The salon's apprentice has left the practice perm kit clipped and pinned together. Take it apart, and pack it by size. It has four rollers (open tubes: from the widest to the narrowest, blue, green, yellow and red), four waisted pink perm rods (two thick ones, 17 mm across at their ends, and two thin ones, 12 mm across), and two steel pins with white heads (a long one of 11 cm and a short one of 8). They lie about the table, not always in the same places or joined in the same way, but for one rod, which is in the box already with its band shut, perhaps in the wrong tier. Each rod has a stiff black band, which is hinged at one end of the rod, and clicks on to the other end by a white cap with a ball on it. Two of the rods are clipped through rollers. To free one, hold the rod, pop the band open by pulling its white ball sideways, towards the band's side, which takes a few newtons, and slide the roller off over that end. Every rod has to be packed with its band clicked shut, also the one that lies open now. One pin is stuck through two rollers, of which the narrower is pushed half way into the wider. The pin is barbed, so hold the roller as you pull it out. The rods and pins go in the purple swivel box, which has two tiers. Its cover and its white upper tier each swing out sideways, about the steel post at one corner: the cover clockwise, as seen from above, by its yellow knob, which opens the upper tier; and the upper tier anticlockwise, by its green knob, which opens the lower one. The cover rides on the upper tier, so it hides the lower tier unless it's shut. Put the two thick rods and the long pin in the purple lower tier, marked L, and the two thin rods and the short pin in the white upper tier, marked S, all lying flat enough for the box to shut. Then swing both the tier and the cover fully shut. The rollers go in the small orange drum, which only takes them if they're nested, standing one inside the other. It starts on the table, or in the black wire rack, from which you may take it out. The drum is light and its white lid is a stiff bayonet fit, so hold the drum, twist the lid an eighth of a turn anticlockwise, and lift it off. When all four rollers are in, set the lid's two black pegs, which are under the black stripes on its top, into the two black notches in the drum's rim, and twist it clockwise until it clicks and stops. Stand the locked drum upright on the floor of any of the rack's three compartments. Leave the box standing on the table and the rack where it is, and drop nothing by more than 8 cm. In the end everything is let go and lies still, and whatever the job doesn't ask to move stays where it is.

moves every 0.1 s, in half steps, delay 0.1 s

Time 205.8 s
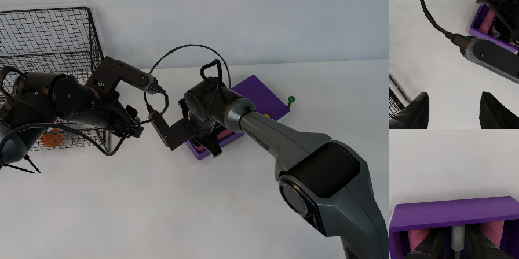C561 R500692349495598518447482583015 L467653340528589537583497444036

hold
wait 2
R500480500
R500458500
R504438500500502502500
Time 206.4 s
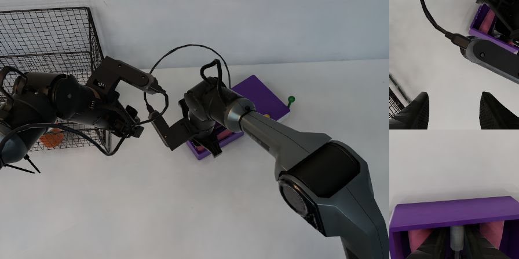C561 R500692350495598518447482583015 L467653340528589537583497444036

R506424502502506502500
R513430511504516506520
R521444515504524508520
R535452522503540514510
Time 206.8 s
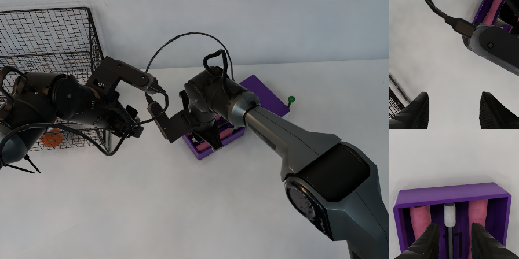C561 R500683350494598519452480585033 L467653340528589537583497444036

R549454529503552516500
R568450534505568522500
R578448540507580526500
R588446541508590532500
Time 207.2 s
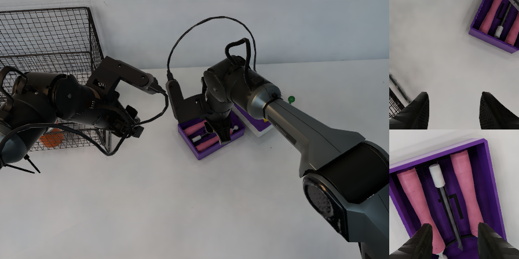C561 R511677355494597524484476596034 L467653340528589537583497444036

R592448539508596534500
R594454535506598536500
R594458531506598536500
R597464525506598538500
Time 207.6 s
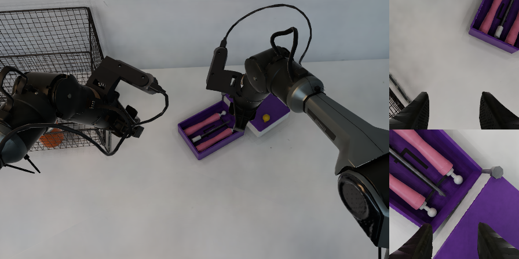C561 R524672360493595530533474591034 L467653340528589537583497444036

R599468521506598538500
R597474515506596538500
R598478511506594538500
R586484507504584534500
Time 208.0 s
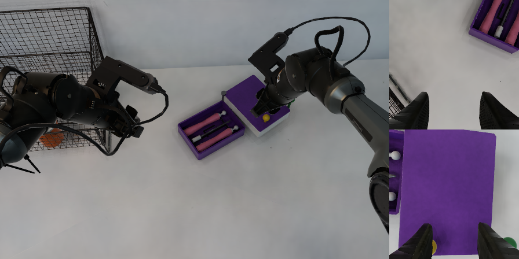C561 R543669362494593536584485553034 L467653340528589537583497444036

R576486506504574530500
R556488503505556524500
R542488502505542518500
R522488503505524512500
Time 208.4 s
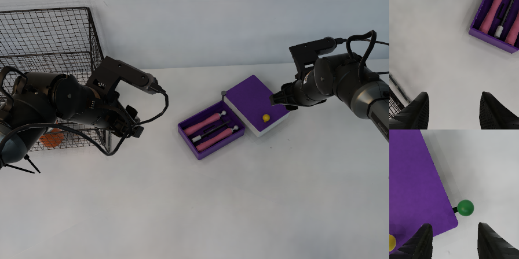C561 R553669363496592538597495522034 L467653340528589537583497444036

R510486505506512506500
R504486504504504504500
R502484504504502504500
R502486504
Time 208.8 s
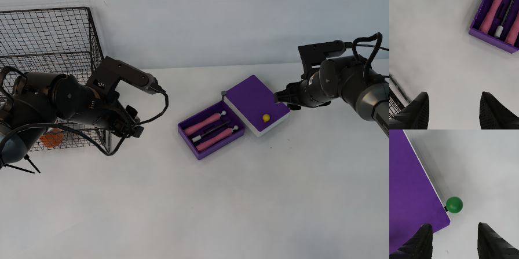C561 R555669362496592539599498515034 L467653340528589537583497444036

R502486504
R502488504
R500490504
R500494504
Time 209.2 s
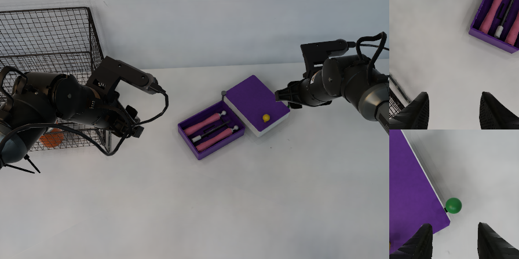C561 R555668363495592540599499515034 L467653340528589537583497444036

R500496504
R500496502
R500496502
R500496502
